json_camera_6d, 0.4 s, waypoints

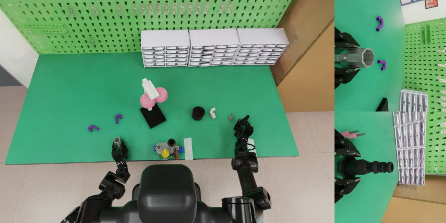R 489 69 1315, 31 -70 64, 95 29 -14, 44. L -304 194 1273, -29 -71 64, 95 -27 13, 37. Camera 1248, 0 -45 -89
{"right": {"position": [0.489, 0.069, 1.315], "rotation": [0.088, -0.652, -0.753, 0.947, 0.289, -0.139], "gripper": 0.044}, "left": {"position": [-0.304, 0.194, 1.273], "rotation": [-0.074, -0.650, -0.756, 0.955, -0.266, 0.135], "gripper": 0.037}}

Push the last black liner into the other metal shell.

{"right": {"position": [0.421, -0.016, 1.233], "rotation": [-0.170, -0.474, -0.864, 0.979, 0.020, -0.204], "gripper": 0.031}, "left": {"position": [-0.269, 0.190, 1.200], "rotation": [-0.208, -0.728, -0.653, 0.974, -0.214, -0.070], "gripper": 0.024}}
